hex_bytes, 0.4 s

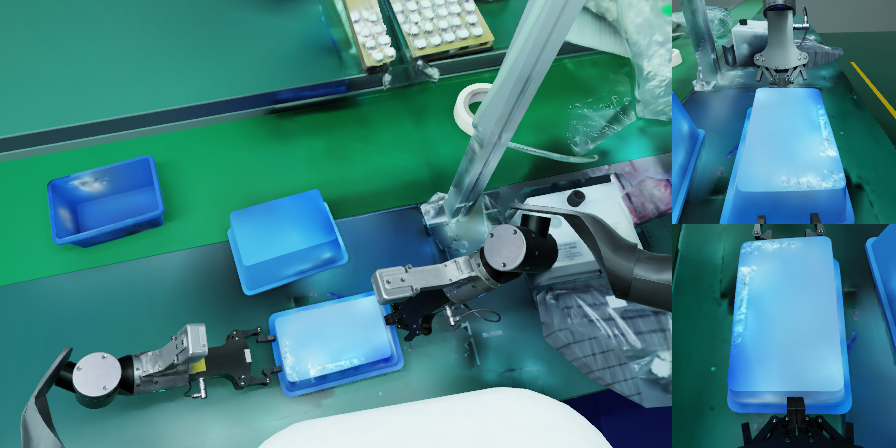R 90 773 207, -58 80 -14, -23 0 97, 0. L -108 806 157, 87 44 22, 24 0 -97, 44. Camera 833, 0 90 44, 100 0 0

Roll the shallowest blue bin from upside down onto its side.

9068097727F97DA80AFFF7F37FF7D6800800800601
